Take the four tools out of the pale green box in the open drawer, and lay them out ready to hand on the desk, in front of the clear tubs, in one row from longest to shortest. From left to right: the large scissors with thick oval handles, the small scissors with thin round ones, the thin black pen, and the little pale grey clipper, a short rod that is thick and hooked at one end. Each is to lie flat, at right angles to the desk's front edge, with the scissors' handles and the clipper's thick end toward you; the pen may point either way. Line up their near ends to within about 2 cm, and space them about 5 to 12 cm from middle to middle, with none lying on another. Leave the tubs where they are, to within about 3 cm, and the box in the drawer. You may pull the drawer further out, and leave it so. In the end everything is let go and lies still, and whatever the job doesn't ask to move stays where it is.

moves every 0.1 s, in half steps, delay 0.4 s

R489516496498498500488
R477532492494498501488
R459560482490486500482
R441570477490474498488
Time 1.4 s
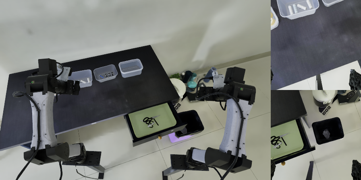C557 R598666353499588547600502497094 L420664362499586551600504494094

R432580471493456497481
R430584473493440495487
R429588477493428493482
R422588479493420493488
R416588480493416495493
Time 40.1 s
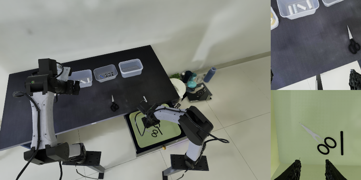C557 R532746342499600507593498536032 L420664362499586551600504494094

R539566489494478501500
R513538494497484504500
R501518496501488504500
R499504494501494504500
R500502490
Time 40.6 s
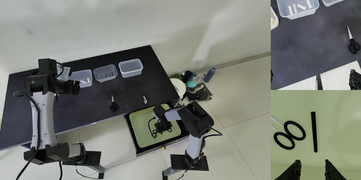C557 R553763339502600497590500543032 L420664362499586551600504494094

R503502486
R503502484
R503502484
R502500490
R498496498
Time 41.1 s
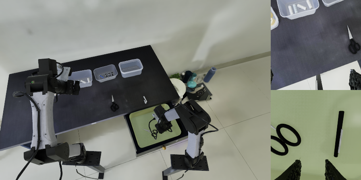C557 R554767340501600498588500548032 L420664362499586551600504494094

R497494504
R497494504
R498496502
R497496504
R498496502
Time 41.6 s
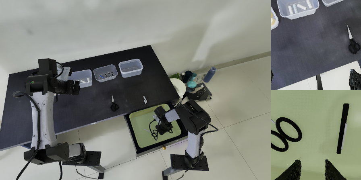C557 R555768338501600496588501548032 L420664362499586551600504494094

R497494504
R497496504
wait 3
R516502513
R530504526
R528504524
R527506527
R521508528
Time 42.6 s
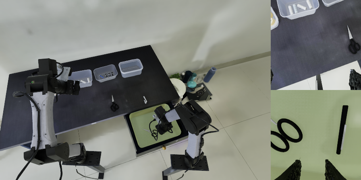C557 R554767338500600497588501548032 L420664362499586551600504494094

R522508533
R518510526
R510520512
R506528503494496499500
R504532503
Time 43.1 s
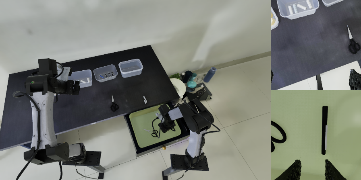C557 R560767342500600498588501547032 L420664362499586551600504494094

R501532504
R500530508
R499530508
R499526508
R499520506
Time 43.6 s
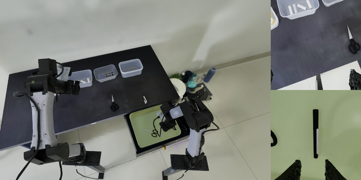C557 R562768343500600497588502548032 L420664362499586551600504494094

R501516506
R501514504
R501514504
R502516502
R502512502
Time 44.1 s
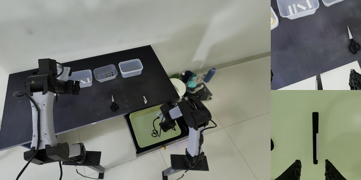C557 R562771344500600498588501548032 L420664362499586551600504494094

R500508502
R499502504
hold
hold
hold
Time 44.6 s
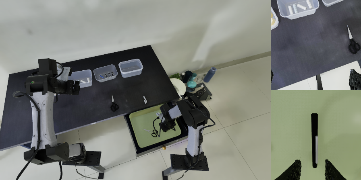C557 R562772344500600496588502548032 L420664362499586551600504494094

R500508498
R500514498
R500518498
R500514502
R498512502
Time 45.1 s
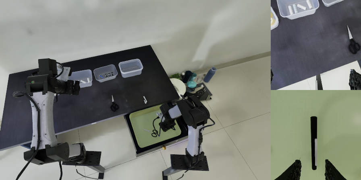C557 R562772345500600497588502548032 L420664362499586551600504494094

R497514504
R498510502
R500508502
R500508498
R500508498
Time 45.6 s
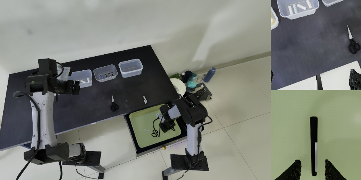C557 R562775344500600496588502548032 L420664362499586551600504494094

R500508498
R500508498
R500508498
R500508498
R500508498
R500508498
R500508498
R500508498
R500508498
R500508498
R500508498500500500475
R500508498500500500475
R501488494500500500487
R503464493
R503442493
R503420494
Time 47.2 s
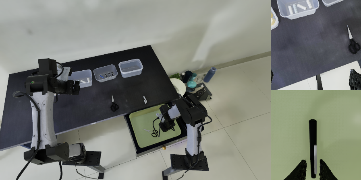C557 R562776345500600497588502548013 L420664362499586551600504494094

R503428494500500498506
R504452491
R507474485494500497500
R506478489
R503478494
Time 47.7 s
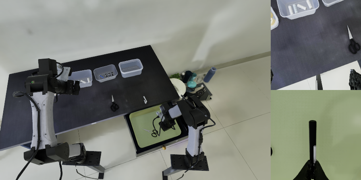C557 R561772345499600498588502548006 L420664362499586551600504494094

R503478496
R502480500
R499484504
R500492502
hold
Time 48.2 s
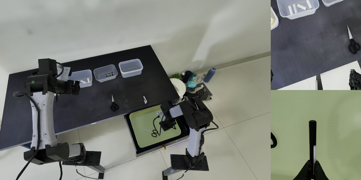C557 R562768344499600496588503548006 L420664362499586551600504494094

hold
hold
hold
R490478498506500499500
R479456494510500502500
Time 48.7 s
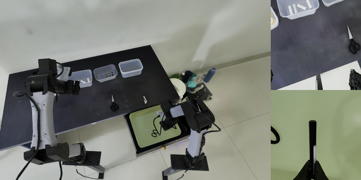C557 R562766344499600496588503548006 L420664362499586551600504494094

R456416496512504502500
R441394491510506502500
R427384501502514498500
R419378521498520498500
R413390541495524495500
R412406545489526492500
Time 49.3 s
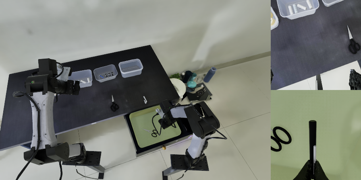C557 R558759346497600503587502550006 L420664362499586551600504494094

R411440553482526488500
R407474560476526485500
R408510566477524483500
R408528570477524483500
R422548557478520486500
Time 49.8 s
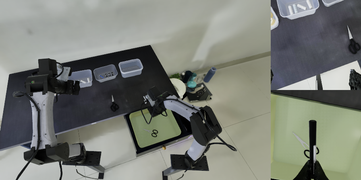C557 R534728358490599511589504546006 L420664362499586551600504494094

R439562546480518486500
R468572518480516486500
R480576507482512487500
R494574491484510487500
R496572487488508490500
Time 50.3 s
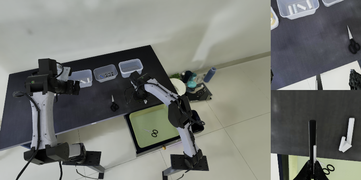C557 R511724378492599506593505537006 L420664362499586551600504494094

R498566487489506492500
R498564489491506492500
R498564489491504492500
R498564489493504493500
R498564489491504492500
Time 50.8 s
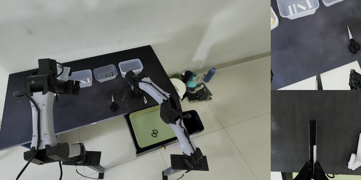C557 R507730381495600502595504532006 L420664362499586551600504494094

R498562491493504493500
R495556493495504495500
R495556495495504495500
R497550493495504495500
R498536498497502495500
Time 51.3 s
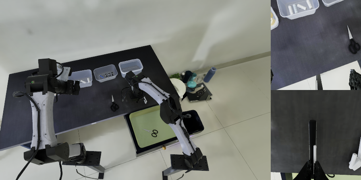C557 R508731381496600501595504532006 L420664362499586551600504494094

R500514500
R499498504
R501494504
R502494502
R502494502
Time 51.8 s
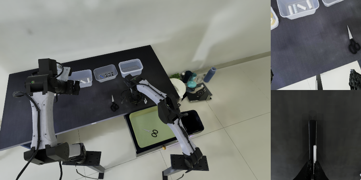C557 R507738379498600498595502531006 L420664362499586551600504494094

R502494502
R502494500
R500494500
R500494500
R500494500
